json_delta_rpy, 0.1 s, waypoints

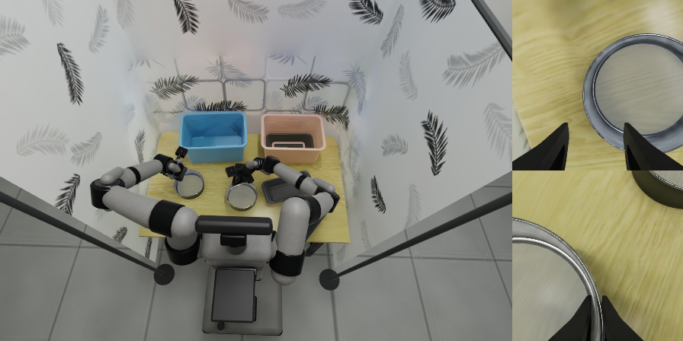R 371 49 90, -30 58 -76, 90 45 -1, 7. L 395 315 136, 32 9 -94, -29 -94 -19, 40. Camera -185 -43 1275, 47 -1 -88, 2 -100 2

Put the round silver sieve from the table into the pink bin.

{"right": {"position": {"x": 52.4, "y": -62.9, "z": 72.8}, "rotation": {"roll": -0.1, "pitch": -0.6, "yaw": -13.4}, "grip": 0.00}, "left": {"position": {"x": 0.2, "y": 0.5, "z": 0.1}, "rotation": {"roll": -0.3, "pitch": 0.6, "yaw": 0.1}}}
